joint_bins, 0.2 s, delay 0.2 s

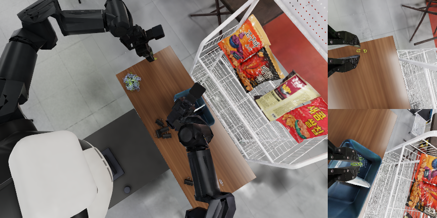R joints -71 -24 84 -90 -121 33 -62, 513 30 125, 45 18 -87, 31 -95 -3, 8. L joints -63 56 -70 -80 85 62 9, 510 351 52, 28 -10 -95, -34 -94 0, 21. Camera 303 -63 1002, 10 15 -98, 83 -56 0

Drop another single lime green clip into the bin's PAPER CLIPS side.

127 129 128 130 127 129 128 0 128 128 128 128 128 128 128 59
